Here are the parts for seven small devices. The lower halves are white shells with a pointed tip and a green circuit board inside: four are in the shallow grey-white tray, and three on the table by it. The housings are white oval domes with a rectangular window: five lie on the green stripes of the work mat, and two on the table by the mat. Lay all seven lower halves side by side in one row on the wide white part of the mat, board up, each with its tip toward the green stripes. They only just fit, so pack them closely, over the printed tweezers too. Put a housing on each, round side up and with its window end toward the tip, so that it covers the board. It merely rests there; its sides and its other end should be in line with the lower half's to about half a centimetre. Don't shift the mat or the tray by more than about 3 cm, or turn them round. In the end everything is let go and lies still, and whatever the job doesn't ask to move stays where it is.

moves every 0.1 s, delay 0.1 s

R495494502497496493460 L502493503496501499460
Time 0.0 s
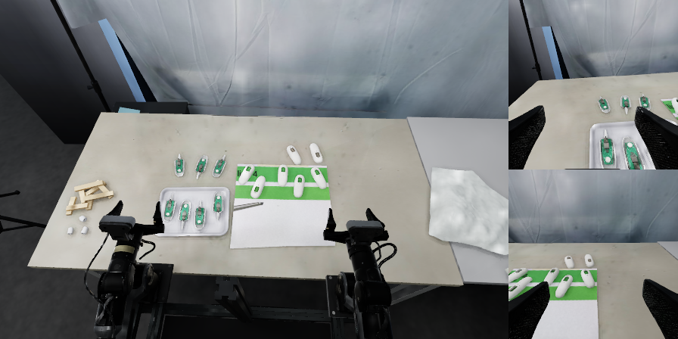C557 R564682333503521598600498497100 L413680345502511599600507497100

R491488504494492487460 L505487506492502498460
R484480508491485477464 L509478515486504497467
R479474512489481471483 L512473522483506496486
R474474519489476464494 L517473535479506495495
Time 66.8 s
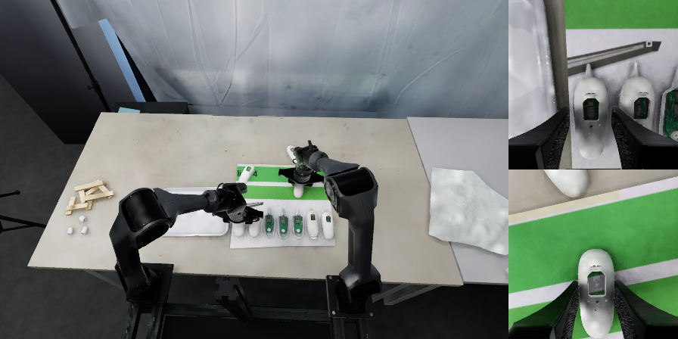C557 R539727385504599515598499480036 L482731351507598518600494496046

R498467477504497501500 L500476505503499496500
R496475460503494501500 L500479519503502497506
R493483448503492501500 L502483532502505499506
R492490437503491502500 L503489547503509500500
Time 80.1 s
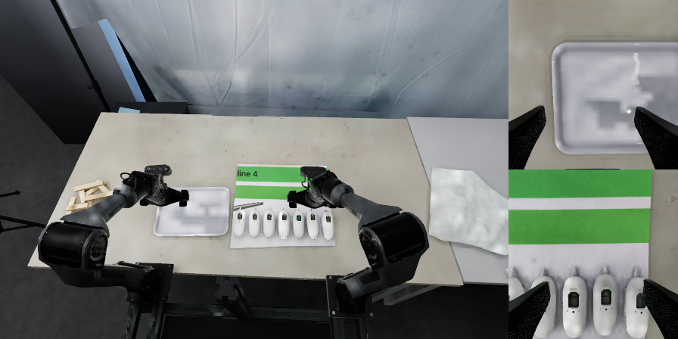C557 R545712357503597525600497500099 L423717361504596527600496501099

R503500498
R502500497
R502500497
R502500497
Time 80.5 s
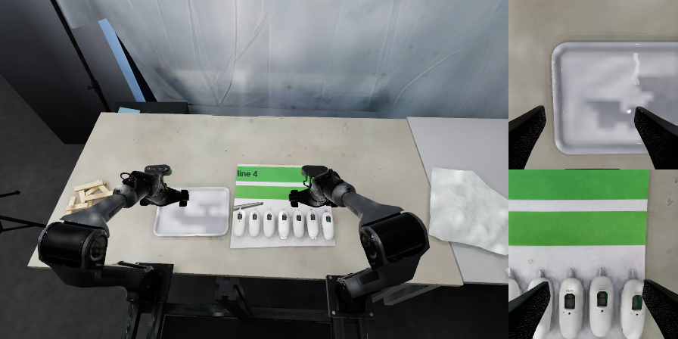C557 R545712357503597525600497500099 L423717361504596527600496501099

R501500497
hold
hold
hold
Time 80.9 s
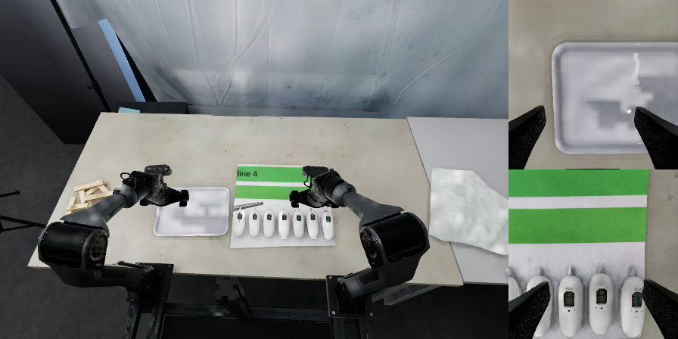C557 R545713356503597523600498499099 L423717361504596527600496501099

hold
hold
hold
hold
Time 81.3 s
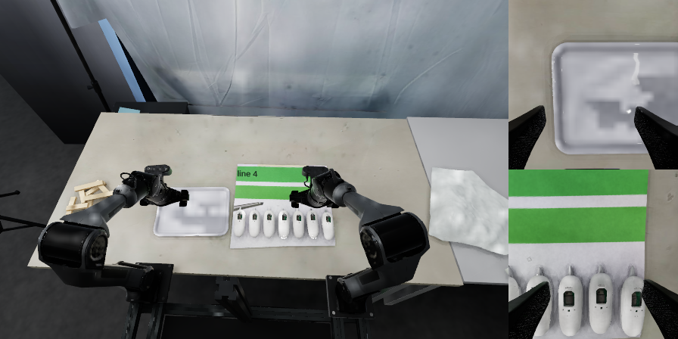C557 R545713356503597523600498499099 L423717361504596527600496501099

hold
hold
hold
hold
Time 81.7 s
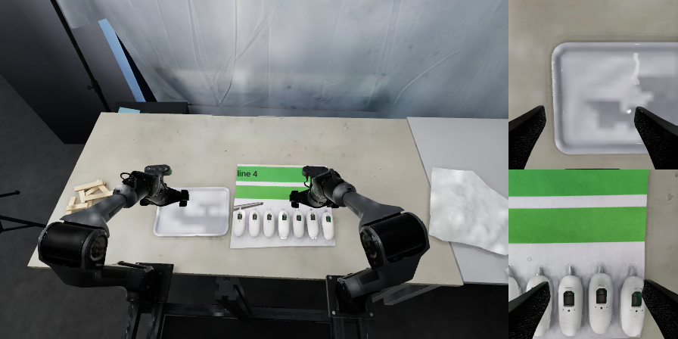C557 R545713356503597523600498499099 L423717361504596527600496501099

hold
hold
hold
hold
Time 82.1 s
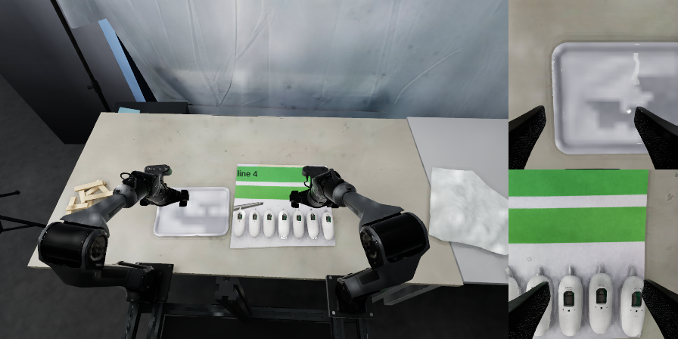C557 R545713356503597523600498499099 L423717361504596527600496501099

done
